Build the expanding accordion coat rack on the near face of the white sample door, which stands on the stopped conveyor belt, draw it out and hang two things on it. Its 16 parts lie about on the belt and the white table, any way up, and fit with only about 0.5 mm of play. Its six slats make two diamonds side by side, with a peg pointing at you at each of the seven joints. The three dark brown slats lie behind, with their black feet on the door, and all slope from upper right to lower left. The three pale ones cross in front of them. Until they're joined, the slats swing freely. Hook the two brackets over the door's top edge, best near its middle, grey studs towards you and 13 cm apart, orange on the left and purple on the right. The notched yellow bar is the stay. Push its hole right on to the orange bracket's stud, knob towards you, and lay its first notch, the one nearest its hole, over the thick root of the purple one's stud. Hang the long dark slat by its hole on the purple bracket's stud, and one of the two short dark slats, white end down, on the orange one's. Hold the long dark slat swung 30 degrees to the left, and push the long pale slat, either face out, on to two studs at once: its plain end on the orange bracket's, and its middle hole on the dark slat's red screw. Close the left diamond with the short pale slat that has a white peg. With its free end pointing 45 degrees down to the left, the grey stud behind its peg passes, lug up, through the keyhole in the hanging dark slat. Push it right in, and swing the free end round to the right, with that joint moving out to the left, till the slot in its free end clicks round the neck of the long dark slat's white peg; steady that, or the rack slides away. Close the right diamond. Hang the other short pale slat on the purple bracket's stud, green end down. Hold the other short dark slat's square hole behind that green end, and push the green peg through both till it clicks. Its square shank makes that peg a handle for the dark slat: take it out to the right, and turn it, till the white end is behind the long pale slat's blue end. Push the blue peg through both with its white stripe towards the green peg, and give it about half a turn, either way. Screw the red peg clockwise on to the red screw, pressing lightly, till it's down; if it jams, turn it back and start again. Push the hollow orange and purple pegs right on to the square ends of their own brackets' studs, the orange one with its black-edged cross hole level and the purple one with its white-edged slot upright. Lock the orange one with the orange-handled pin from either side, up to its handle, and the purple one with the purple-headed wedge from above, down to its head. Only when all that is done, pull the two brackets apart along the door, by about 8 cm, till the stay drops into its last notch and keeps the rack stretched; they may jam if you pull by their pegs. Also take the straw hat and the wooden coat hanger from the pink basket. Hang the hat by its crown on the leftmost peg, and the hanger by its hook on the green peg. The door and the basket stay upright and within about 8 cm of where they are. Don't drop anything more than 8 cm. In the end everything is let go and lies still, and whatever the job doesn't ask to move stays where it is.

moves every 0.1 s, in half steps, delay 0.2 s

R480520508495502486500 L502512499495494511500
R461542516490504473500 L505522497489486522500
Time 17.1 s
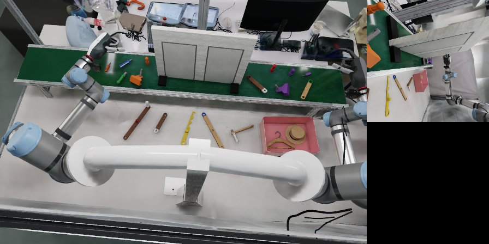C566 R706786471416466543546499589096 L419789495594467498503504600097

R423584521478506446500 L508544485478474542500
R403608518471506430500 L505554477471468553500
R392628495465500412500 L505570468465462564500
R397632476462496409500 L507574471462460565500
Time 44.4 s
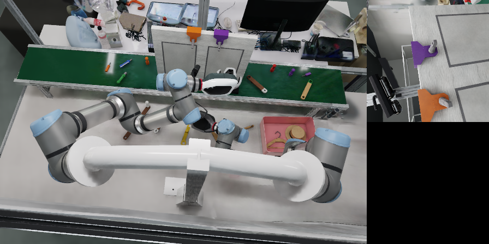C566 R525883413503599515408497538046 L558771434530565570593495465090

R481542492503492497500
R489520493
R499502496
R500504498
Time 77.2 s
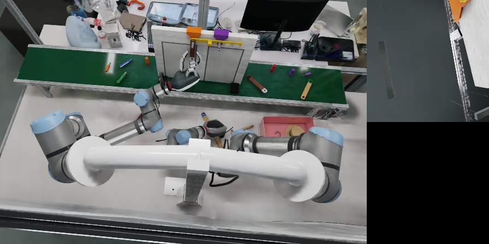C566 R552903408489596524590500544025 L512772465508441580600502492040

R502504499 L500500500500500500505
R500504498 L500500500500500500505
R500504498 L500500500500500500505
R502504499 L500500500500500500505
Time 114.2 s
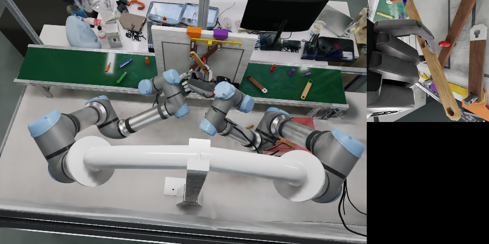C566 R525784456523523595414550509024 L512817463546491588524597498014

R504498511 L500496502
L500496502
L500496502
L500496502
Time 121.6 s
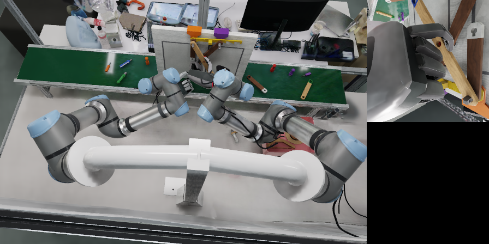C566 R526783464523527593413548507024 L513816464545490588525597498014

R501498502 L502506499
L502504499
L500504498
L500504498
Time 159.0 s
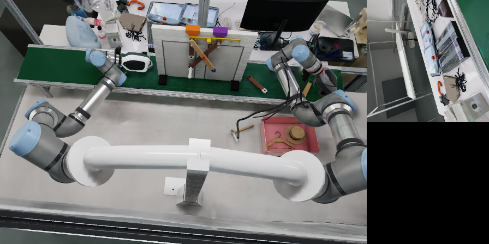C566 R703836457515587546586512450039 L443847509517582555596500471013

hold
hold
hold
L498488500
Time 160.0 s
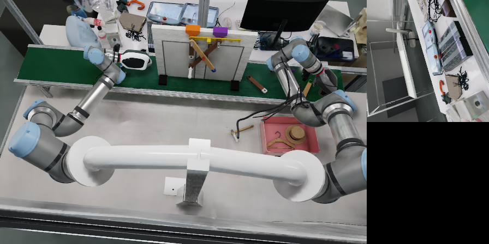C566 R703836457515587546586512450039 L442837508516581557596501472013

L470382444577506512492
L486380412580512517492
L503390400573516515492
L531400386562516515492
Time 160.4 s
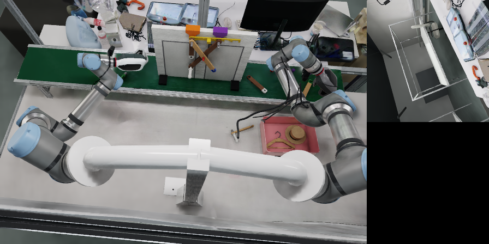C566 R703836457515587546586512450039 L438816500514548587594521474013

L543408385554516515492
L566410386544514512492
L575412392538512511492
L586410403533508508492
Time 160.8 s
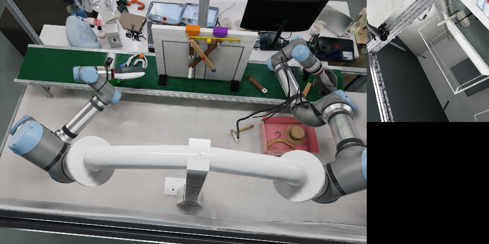C566 R703836457515587546586512450039 L445799479520516597588539475013

L593408411531506507492
L606408424531504509492
L614412432530504511492
L630424444534508514492
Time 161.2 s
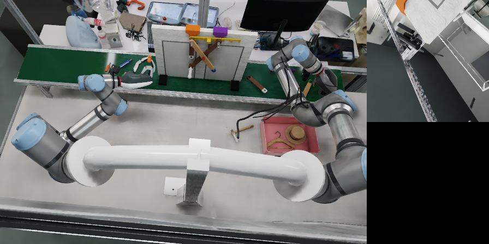C566 R703836457515587546586512450039 L460784463523499597585549480013

L637434450537512517492
L643444458541518520492
L644448464543522520492
L639446469543524516492
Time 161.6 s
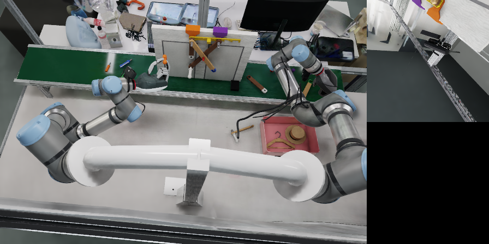C566 R703836457515587546586512450039 L484772453530481593578561487013

L632440473542524512492
L594450501531516507492
L563464527520512503492
L527484541508504500492
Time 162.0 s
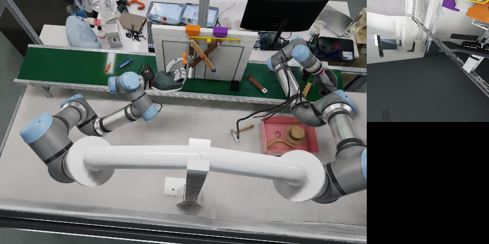C566 R703836457515587546586512450039 L507763449545462581571570493013

L512488538
L501492521
L500492510
L500494500
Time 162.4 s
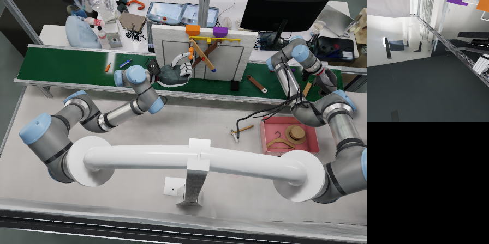C566 R703836457515587546586512450039 L510761456547460579570571495013

L500494500
L502494500
L502494500
L500494500
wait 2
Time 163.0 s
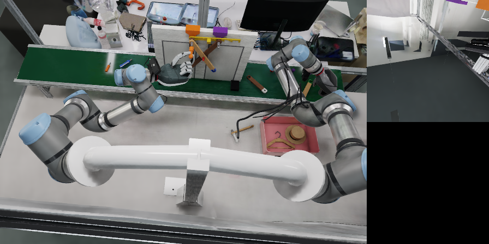C566 R703836457515587546586512450039 L511761456547459579571571495013

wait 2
L501500504500502500492
L500500508
L500502516500504502492
L499504520
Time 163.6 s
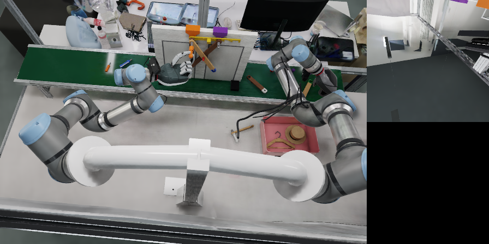C566 R703836457515587546586512450039 L511760456547459578571570494013

L500502518
L501500513
L501500506
L501502504
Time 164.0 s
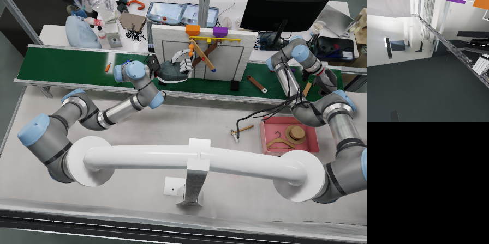C566 R703836457515587546586512450040 L510760459548459578570571493013

hold
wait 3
L500500502502502500492
L501500506
L499502512
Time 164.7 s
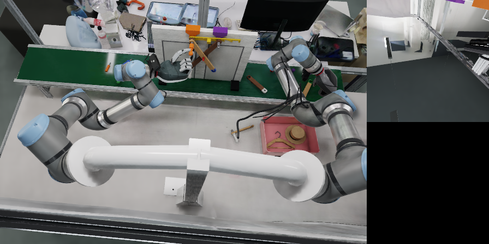C566 R703836457515587546586512450040 L511761460548459577570571493013

L498502518500502500492
L500502518
L500502518
L499502512
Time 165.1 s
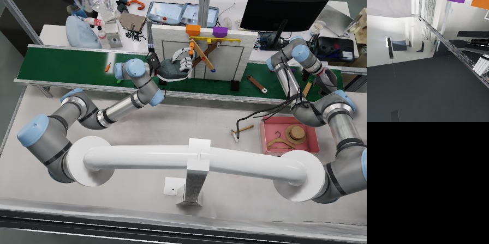C566 R703836457515587546586512450040 L511760462550459576570571493013

L499500506
L497500503
hold
hold
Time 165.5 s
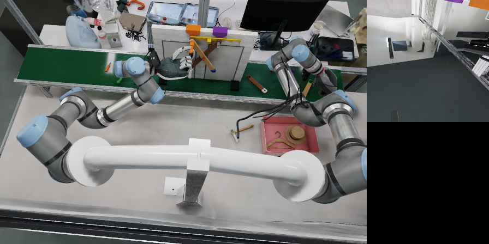C566 R703836457515587546586512450040 L511761463550459576570571492013

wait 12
L498500501500498500540
L498500501500498500540
L498500501500500500537
L502500499500502500517
L502500499500500500510
L500504502500498500506
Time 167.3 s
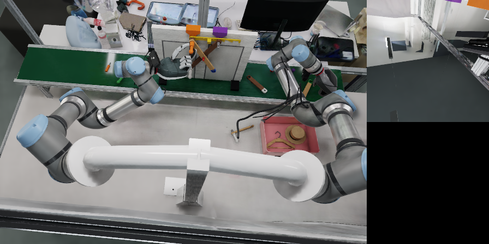C566 R703836457515587546586512450040 L511760464550459576570571492048

L500502500500500500506
L503500497500502500505
L500502498500500500505
L497500503500498500505
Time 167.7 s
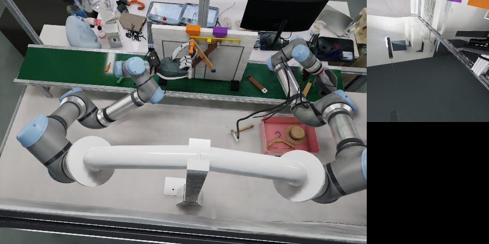C566 R703836457515587546586512450040 L511761463550459576570571492049

L500500502500500500505
L500502498500502500505
L500500498500500500505
L498498500500500500505
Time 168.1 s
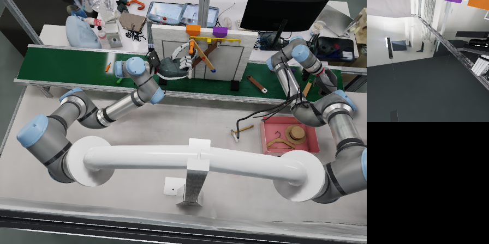C566 R703836457515587546586512450040 L511761464550459576570571492049

L498498491500500500505
L503498480500502500505
L498498456500500500505
L496504437500500500505
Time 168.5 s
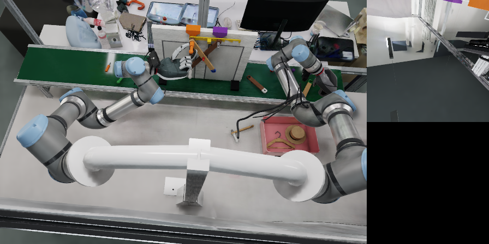C566 R703836457515587546586512450040 L511760463550459576570571493049

L496502437500500500505
L497504452500500500505
L498502475500500500505
L499502485500500500505
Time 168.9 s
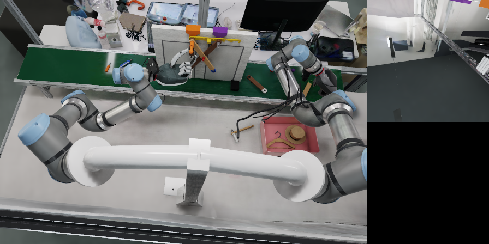C566 R703836457515587546586512450040 L510760453550459576570571493049

L500504500500500500505
L500502498500500500505
L502500499500500500505
L500502498500500500505
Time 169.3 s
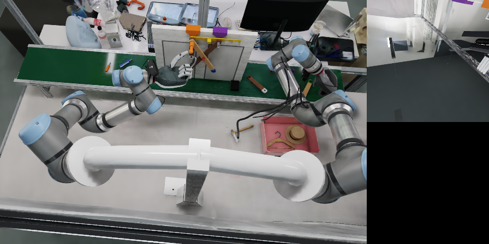C566 R703836457515587546586512450040 L510760451550458576570571493049

L500502498500500500505
L502500499500500500505
L500500500500500500505
L500500500500500500505
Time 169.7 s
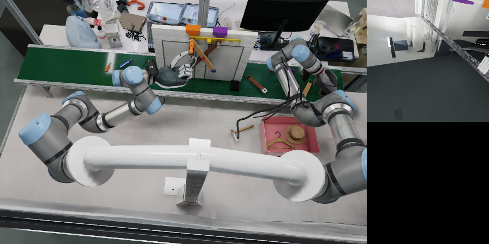C566 R703836457515587546586512450040 L510761451550459576570571493049

L500500500500500500505
L500502502500500500505
L500500500500500500505
L500498500500500500505
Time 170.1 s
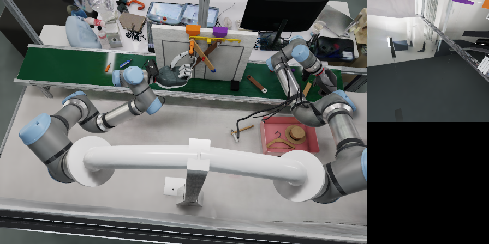C566 R703836457515587546586512450040 L510761451550459576570571493049

L500502502500500500505
L500500500500500500505
L500498500500500500505
L498502500500500502505
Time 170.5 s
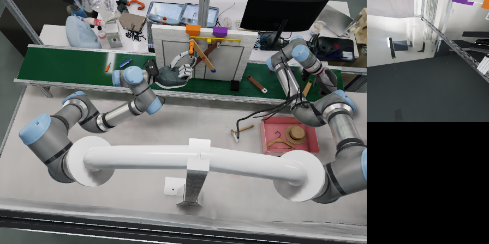C566 R703836457515587546586512450040 L510761451550458576570571493049

L500498500500500500505
L500498500500500500505
L500498502500500500505
L500500500500500500505
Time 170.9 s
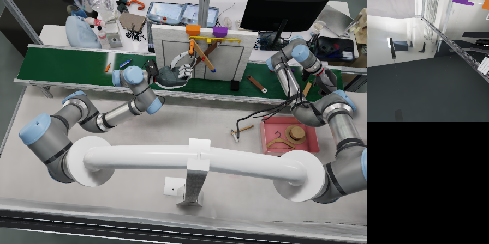C566 R703836457515587546586512450040 L510761451550459576570571493049

L500500500500500500505
L500500500500500500505
L500500500500500500505
L500500498500500500505
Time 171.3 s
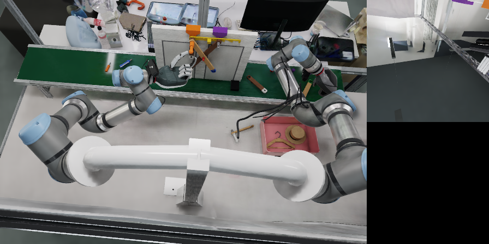C566 R703836457515587546586512450040 L510761451550459576570571493049

L500500500500500500505
L500500500500500500505
L502500499500500500505
L500500500500500500505
L500500500500500500505
L500500500500500500505
L500502500500500500505
L500502502500500500505
L480518499494498499480
L460534497486498499480
L415562494472494498491
L390578497464492496505
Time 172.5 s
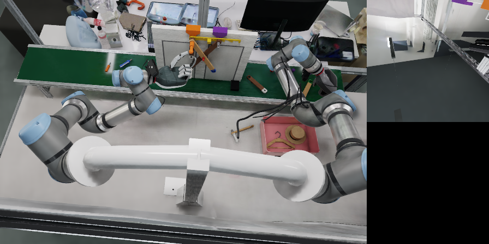C566 R703836457515587546586512450040 L507763451549461578570570491032

L364586509459488492500
L362584517459488490500
L361582531458486488500
L364584536458486488500
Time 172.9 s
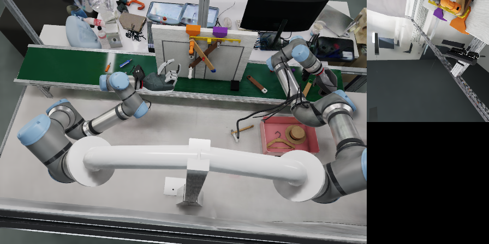C566 R703836457515587546586512450040 L486778452543479588574564479032

L366584547458484486500
L367584551458484486500
L368582555458482486500
L368580555458482486500
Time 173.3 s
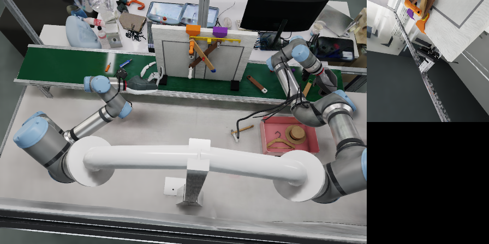C566 R703836457515587546586512450040 L462793459534500594581551471032

L366580555459480484500
L366580555457478484500
L366580555455478483500
L366580555455478483500
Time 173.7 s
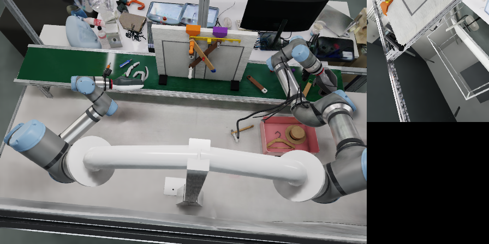C566 R703836457515587546586512450040 L438807469523522595589534470032

L364582552453480481500
L367584551453482481500
L370588548451488482500
L373592544452492485500
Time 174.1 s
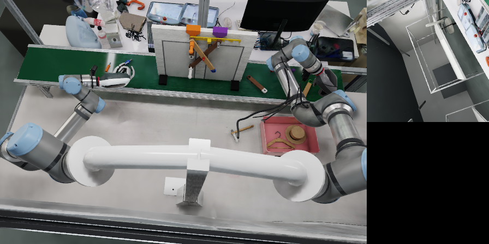C566 R703836457515587546586512450040 L414822479516547587595515474032

L370592537457498490500
L369588531460502495500
L393566520471506499500
L417548511479504503500
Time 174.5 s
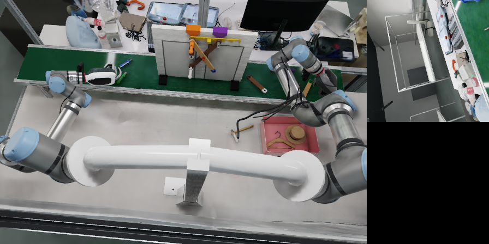C566 R703836457515587546586512450040 L391839486518568571597501474032

L460522505493502503500
L483508502
hold
hold
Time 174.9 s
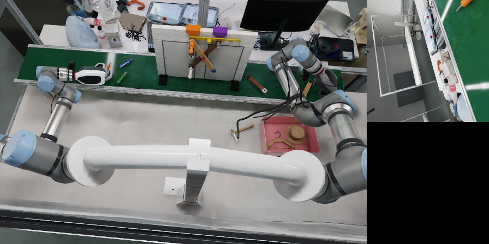C566 R703836457515587546586512450040 L381845487518574565596500473032

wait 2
L497504514
L492508527
L487518546500502500500
L485522554
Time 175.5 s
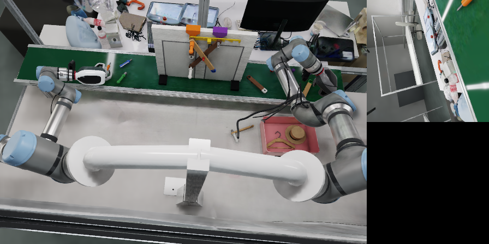C566 R703836457515587546586512450041 L380846489518574565596500473032

L490528543
L496526526
L500522508
L501518506
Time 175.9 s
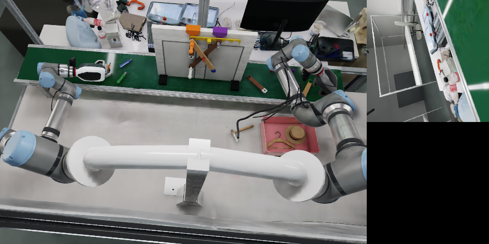C566 R703836457515587546586512450041 L378850496519574565596500472032

L501508502
L501504502
hold
hold
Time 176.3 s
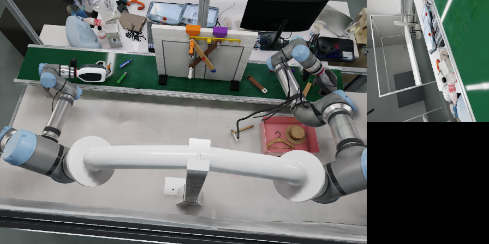C566 R703836457515587546586512450041 L378852497519574565596500472032

hold
L502500500500500500485
L502500500498500500485
L500500500498500500495
hold
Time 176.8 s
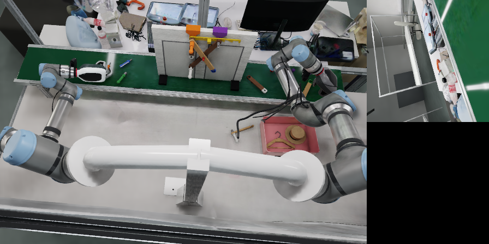C566 R703836457515587546586512450041 L379852497519574565596500472017

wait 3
L498500500
L498502500
L500506500
L500508500
L500508500
L502508499
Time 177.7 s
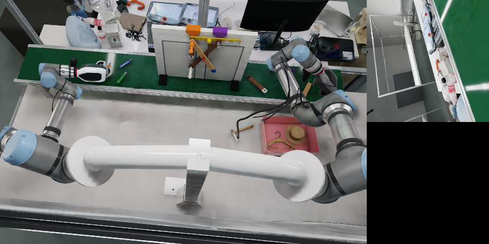C566 R703836457515587546586512450041 L378853497519574564596500472017

L502508499
L502508499
L500508498
L500508498
L500508498
L500508498
L503508497
L503508497
L501508496
L500506498
L500506498
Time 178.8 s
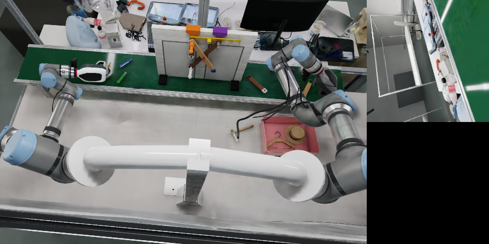C566 R703836457515587546586512450041 L379853497519574565596500472017

L500506498
L500506498
L500506498
L500506498
L500506498500500502483
L500506498500500502483
L500504498500500500494
L500504498500500500494
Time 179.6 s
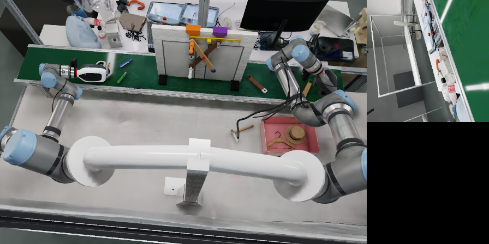C566 R703836457515587546586512450041 L378853497519574565596500472011

L500504498500500500495
L500504498
L501504496
L501504496
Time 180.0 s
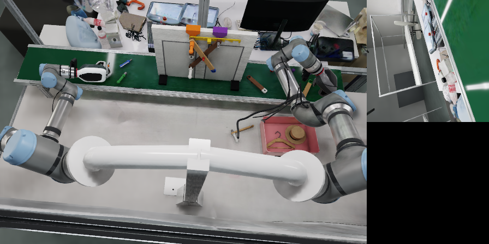C566 R703836457515587546586512450041 L378853497519574565596500472008

L501504496
L500506498
L500504498
L500504498
L500504498
L500504498
L500504498
L500504498
L500504498
L500504498
L500504498498502500530
L500504498498502500530
L500500498498500500520
L502490500500500500507
L502476499500500500505
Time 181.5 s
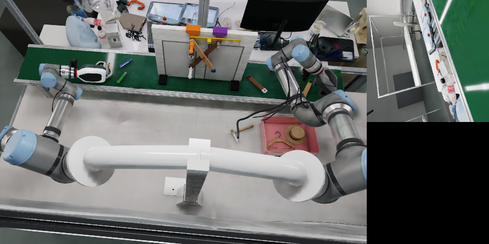C566 R703836457515587546586512450041 L378854497519574564596500472024

L501466496500500500505
L506456475502500499505
L509458455502500499505
L511468445500500498505
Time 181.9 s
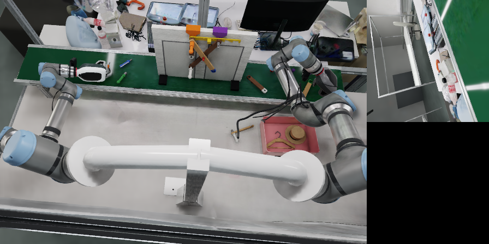C566 R703836457515587546586512450041 L379850495519574564596500472025

L511474453500500500505
L506488475500500500505
L505492489500500500505
L501498502500500500505
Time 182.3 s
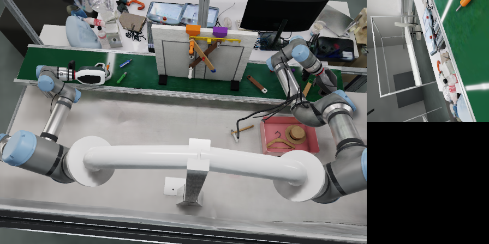C566 R703836457515587546586512450041 L381845487519574564596500472025

L502498500500500500505
L502496500502502499505
L504496501502502499505
L501498502500500498505
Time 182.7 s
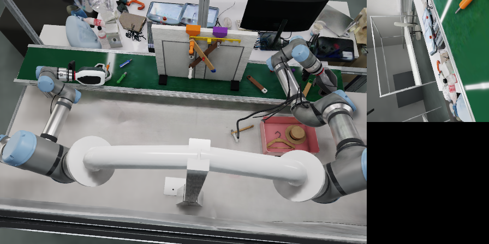C566 R703836457515587546586512450041 L381845487518574564596500472025

L500500502498500500505
L502498500500500500505
L502498500500500500505
L498500500502500500505
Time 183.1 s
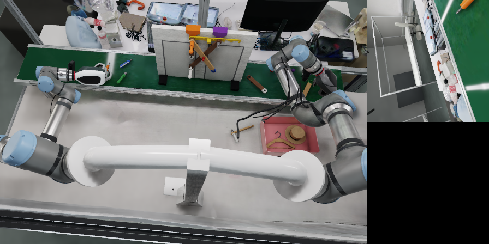C566 R703836457515587546586512450041 L381845487519574564596500471025

L498500500500500500505
L498500500500500500505
L498502500498500500505
L500500500500500500505
